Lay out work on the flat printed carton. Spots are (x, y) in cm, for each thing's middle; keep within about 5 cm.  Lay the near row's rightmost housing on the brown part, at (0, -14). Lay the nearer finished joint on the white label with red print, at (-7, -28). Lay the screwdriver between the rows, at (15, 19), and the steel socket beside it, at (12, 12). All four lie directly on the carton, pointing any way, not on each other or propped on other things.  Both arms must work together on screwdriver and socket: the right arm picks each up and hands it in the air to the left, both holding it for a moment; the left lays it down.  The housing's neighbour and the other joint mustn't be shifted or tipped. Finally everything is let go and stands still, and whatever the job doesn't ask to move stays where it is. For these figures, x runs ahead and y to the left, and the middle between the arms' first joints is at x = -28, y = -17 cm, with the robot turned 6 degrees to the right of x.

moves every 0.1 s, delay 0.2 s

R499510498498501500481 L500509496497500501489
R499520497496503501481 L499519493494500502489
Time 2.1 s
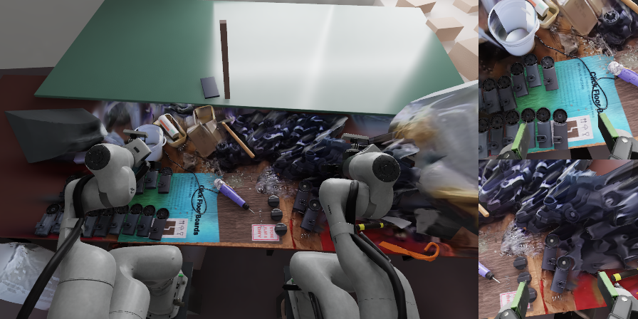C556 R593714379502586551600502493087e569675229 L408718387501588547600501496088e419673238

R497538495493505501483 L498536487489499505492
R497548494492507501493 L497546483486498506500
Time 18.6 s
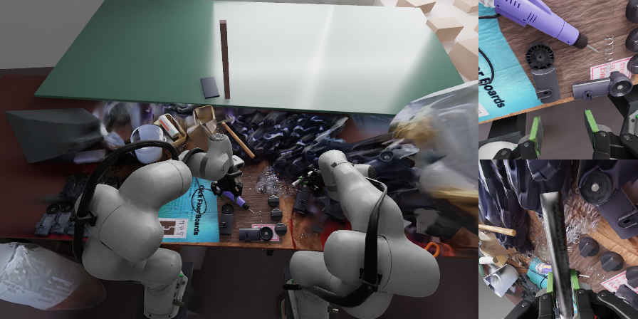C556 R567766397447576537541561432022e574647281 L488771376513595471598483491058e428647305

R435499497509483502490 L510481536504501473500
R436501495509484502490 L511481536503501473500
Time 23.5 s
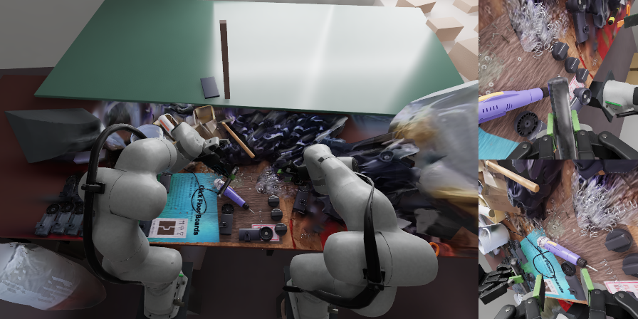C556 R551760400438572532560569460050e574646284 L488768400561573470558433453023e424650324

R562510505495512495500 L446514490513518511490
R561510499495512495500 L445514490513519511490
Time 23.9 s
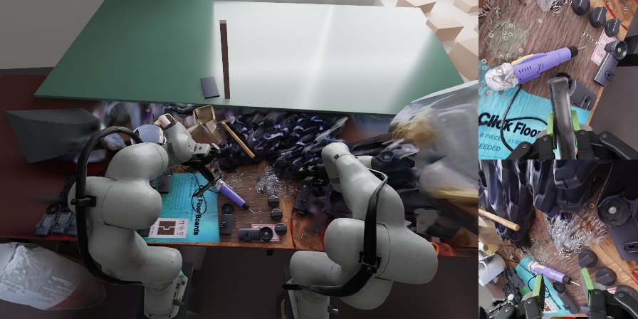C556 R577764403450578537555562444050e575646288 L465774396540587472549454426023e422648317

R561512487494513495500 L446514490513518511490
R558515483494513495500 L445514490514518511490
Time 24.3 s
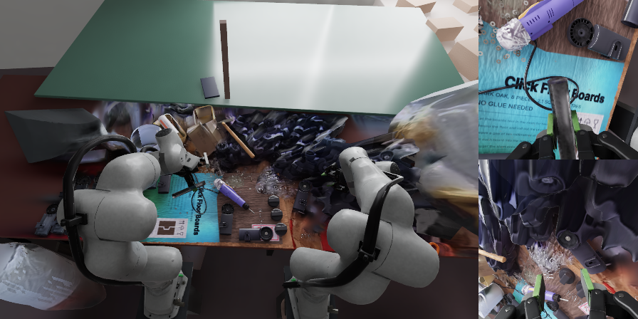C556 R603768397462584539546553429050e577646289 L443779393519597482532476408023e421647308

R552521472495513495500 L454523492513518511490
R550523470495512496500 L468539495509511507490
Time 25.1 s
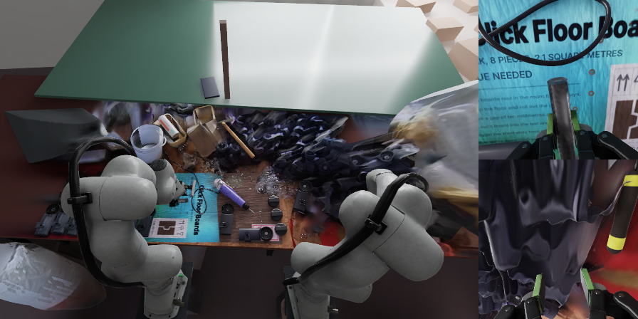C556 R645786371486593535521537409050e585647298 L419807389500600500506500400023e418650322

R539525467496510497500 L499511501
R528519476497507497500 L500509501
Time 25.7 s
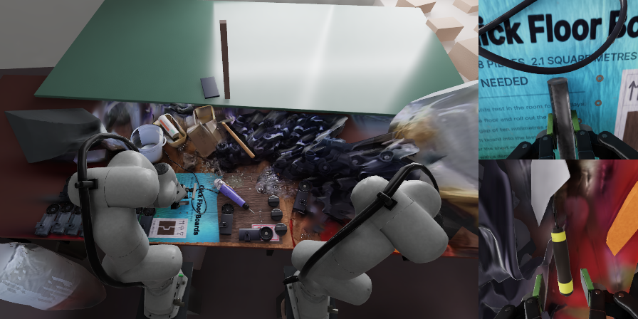C556 R664799353498596529506529405050e594650308 L419814389500600500506500400023e417652330

hold
hold
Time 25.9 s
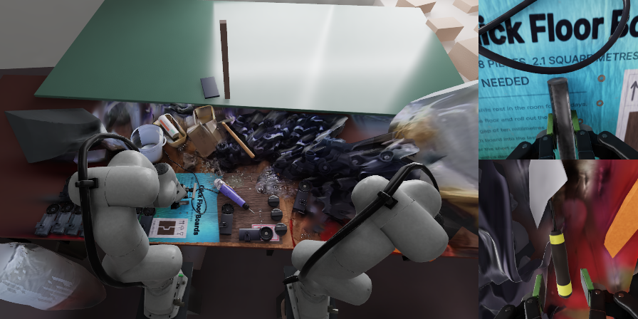C556 R665799353498596529506529405050e594651308 L419814389500600500506500400023e417653331

hold
R501511504500499500491 L500501500500500500516
R502520507500498500491 L500500500500500500516
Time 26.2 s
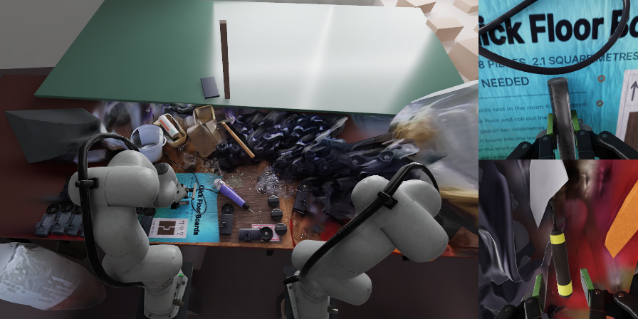C556 R665799353498596529506529405050e594651308 L419814389500600500506500400023e417653331

R503527508499498500494 L500491500500500500516
R503524507 L500483500500500500509
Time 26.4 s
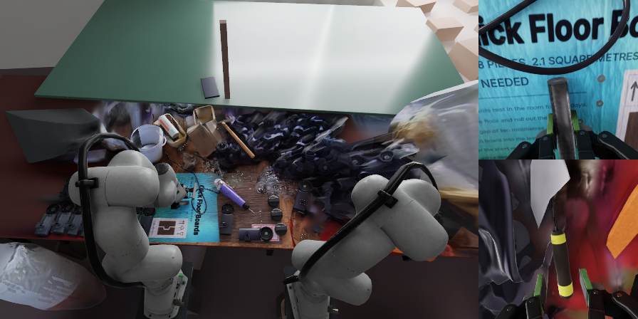C556 R664801354497595530507530405044e596652310 L419814389500600500506500400027e417653331

R501517506 L500465499
R501514504 L500455497
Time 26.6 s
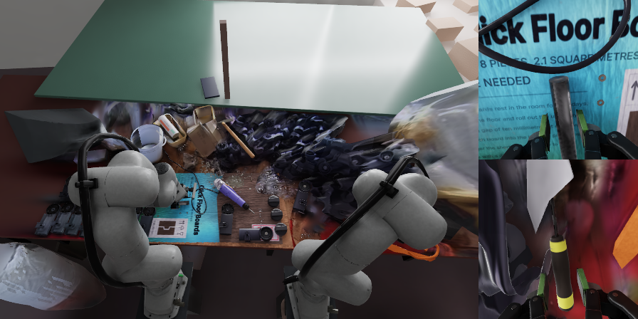C556 R665807355497596529508529405041e599654316 L419812390500600500506500400039e417652329

R501511503 L500450496
R501509503 L501454496
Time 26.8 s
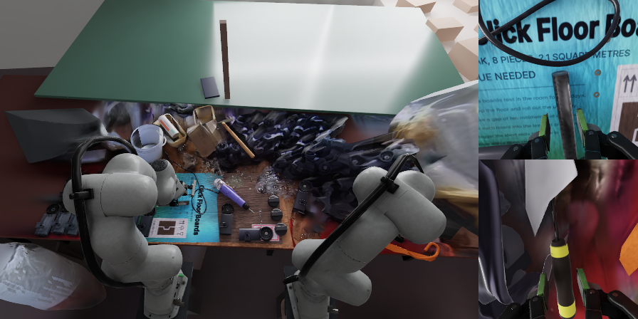C556 R665810356497596529508529405041e601656319 L419805390500600500506500400039e418649320

R501504501 L501467497
L501477498
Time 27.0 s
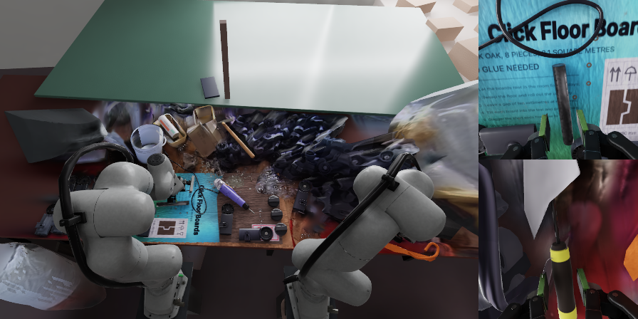C556 R665812357497596529508529405041e602657321 L419794390500600500506500400039e419647308

L501491498
L501498499
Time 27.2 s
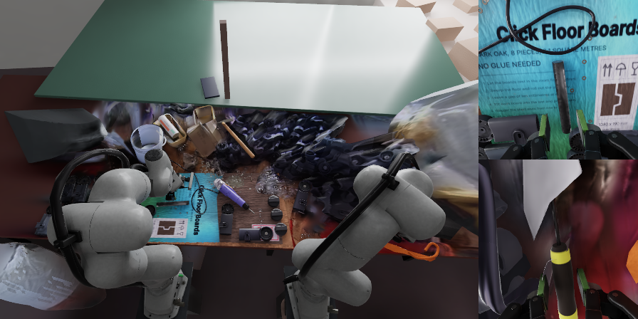C556 R665812357497596529508529405041e603658322 L419788390499600500506500400039e420646301

L501501499
hold
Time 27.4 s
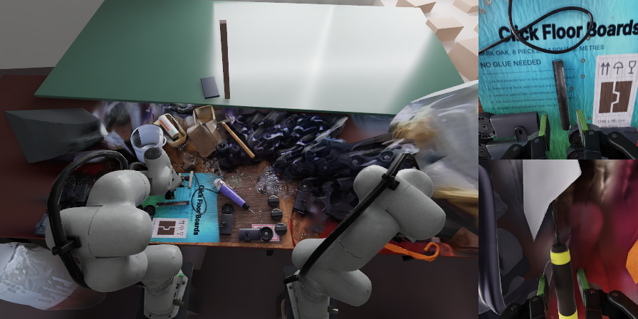C556 R665812357497596529508529405041e603658322 L419786390499600500506500400039e420646299

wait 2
R500500500500500500460
R500500500500500500460
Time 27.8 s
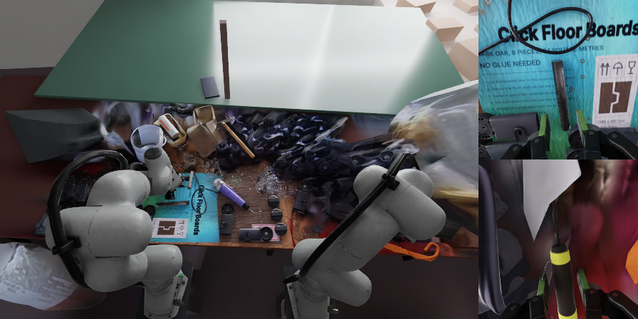C556 R665812357497596529508529405041e603658322 L419786390500600500506500400039e420646299

R500500500500500500463
R500500500500500500473
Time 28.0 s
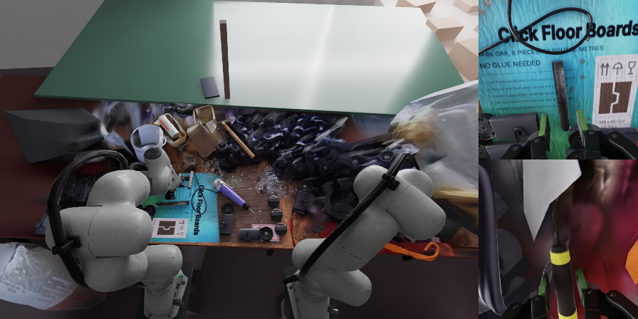C556 R665812357497596529508529405033e603658322 L419787390500600500506500400039e420646299

R500500500500500500475
R500500500500500500475
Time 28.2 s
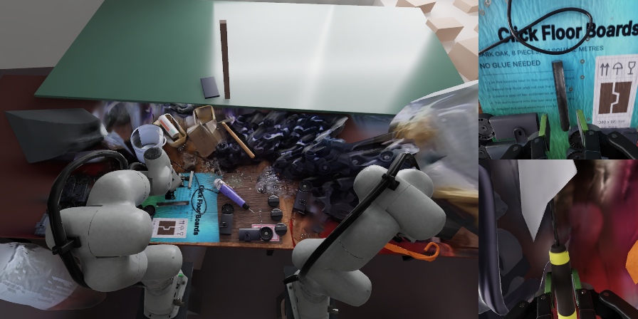C556 R665812357497596529508529405026e603658322 L419787390500600500506500400039e420646299

R500491500500500500475 L500500499500500500525
R500481500 L500500499500500500525
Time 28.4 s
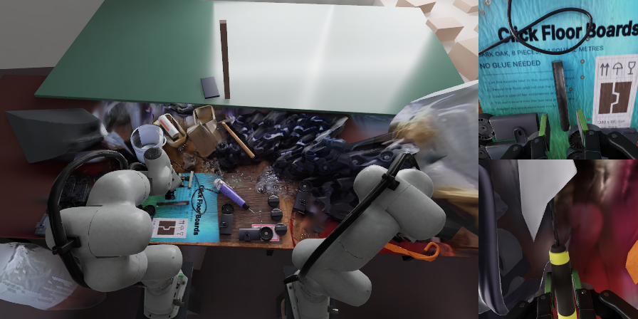C556 R665812357497596529508529405026e603658321 L419787390500600500506500400039e420646299

R499466499 L500500500500500500522
R498460499 L500499500500500500512
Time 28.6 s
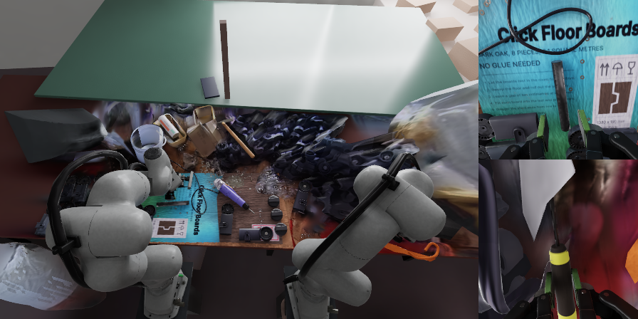C556 R665811357497596529509529405026e601657320 L419787389500600500506500400048e420646299

R498455499501498501490
R498452499501497502490
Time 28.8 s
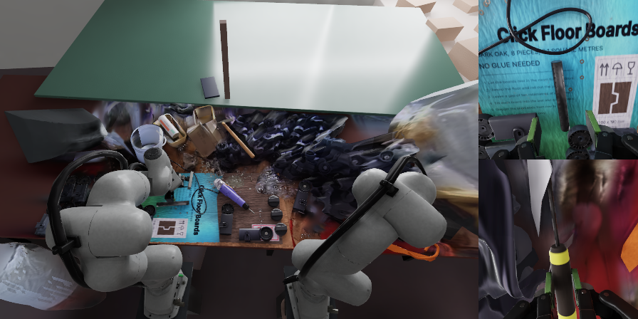C556 R665803357498596529509529405026e598653314 L419787389500600500506500400063e420646299

R492447504503492504490
R486443509504487505490
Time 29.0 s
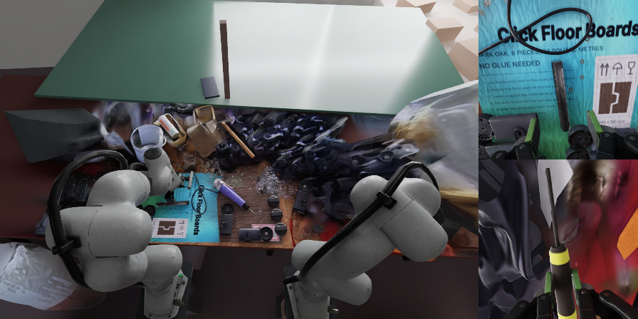C556 R665794358497595530510530405026e592650306 L419787389500600500506500400065e420646299

R472458525505488505490
R462475536504489505490
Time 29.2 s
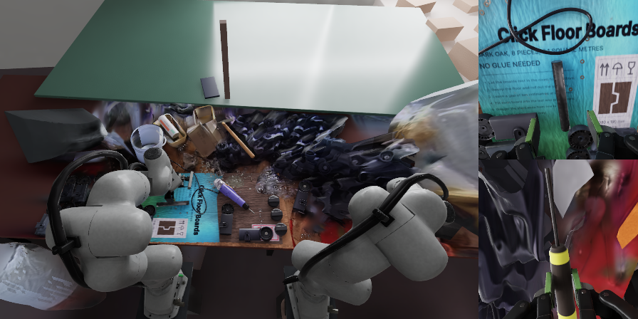C556 R663782359492594532517533407026e587647297 L419787389500600500506500400065e420646299

R452493546503489504490
R454494546504490504490
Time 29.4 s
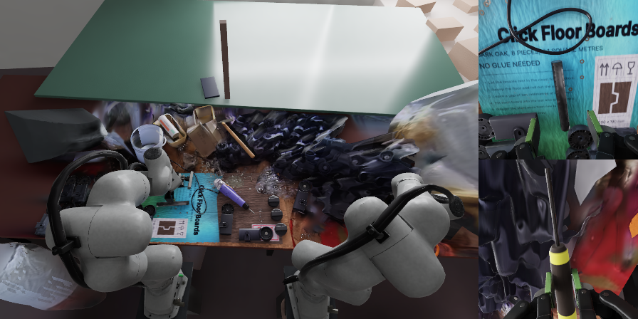C556 R657774365486593535524538411026e583647291 L419786389500600500506500400065e420646299

R455492542505490504490
R452492540505489505490
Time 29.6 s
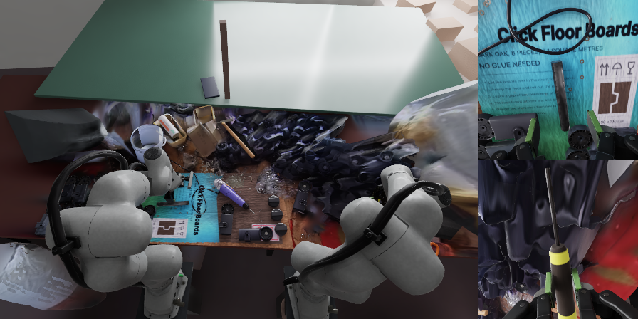C556 R647773375481591536531540414026e582646291 L419786389500600500506500400065e420646299

R449493538505489505490 L508497501498497498500
R447494536505489505490 L515494502496493497500
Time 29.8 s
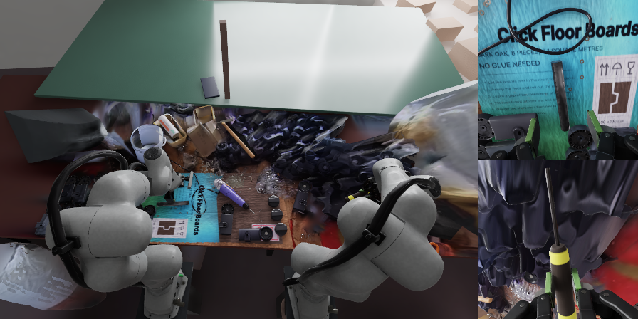C556 R638771383475590537536544418026e581646292 L419786389500600500506500400065e420646299

R446495532505490504490 L529488504492488494500
R444495529505490504490 L537485505489485491500
